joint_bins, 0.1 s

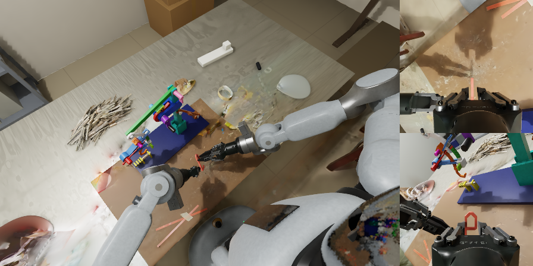R joints -5 30 -83 110 95 5 -5, 381 -34 112, 38 79 -48, 53 -62 -58, 25. L joints 37 -40 29 -119 62 -42 45, 343 5 119, 12 -55 -82, 38 79 -48, 17. Camera 138 129 960, 36 -24 -90, -55 -83 0

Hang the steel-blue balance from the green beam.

128 128 128 128 128 128 128 0 127 127 128 128 127 127 130 43
